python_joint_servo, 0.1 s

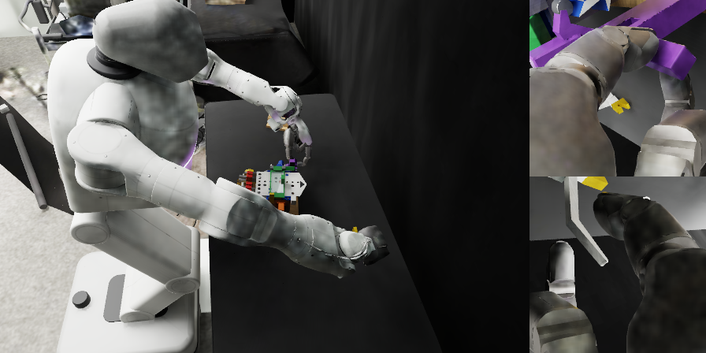R joints 93 -27 -52 38 -42 -8 24, 612 -215 96, 4 48 -88, -100 9 0, 26, tips -46 -78 197, -43 -110 197, -24 -78 97, -5 -82 91, 16 -87 80. L joints 53 -33 31 64 -87 29 -1, 479 130 89, -34 -56 -75, 90 4 -43, 9, tips -40 86 192, -41 103 193, -25 77 99, -5 79 94, 14 83 85. Camera 259 -829 1058, 8 68 -73, 99 -12 0
right.servo_j([1.623, -0.470, -0.908, 0.658, -0.740, -0.144, 0.415])
right.gripper.move(0.026)
right.move_thumb(-0.046, -0.078, 0.197)
right.move_index(-0.043, -0.110, 0.197)
right.move_middle(-0.024, -0.078, 0.097)
right.move_ring(-0.005, -0.082, 0.091)
right.move_little(0.016, -0.087, 0.080)
left.servo_j([0.932, -0.572, 0.543, 1.109, -1.526, 0.510, -0.020])
left.gripper.move(0.009)
left.move_thumb(-0.040, 0.086, 0.192)
left.move_index(-0.041, 0.103, 0.193)
left.move_middle(-0.025, 0.077, 0.099)
left.move_ring(-0.005, 0.079, 0.094)
left.move_little(0.014, 0.083, 0.085)

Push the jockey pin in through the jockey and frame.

right.gripper.move(0.028)
right.move_thumb(-0.045, -0.078, 0.197)
left.servo_j([0.931, -0.569, 0.545, 1.110, -1.524, 0.509, -0.025])
left.gripper.move(0.000)
left.move_thumb(-0.041, 0.085, 0.192)
left.move_index(-0.041, 0.103, 0.192)
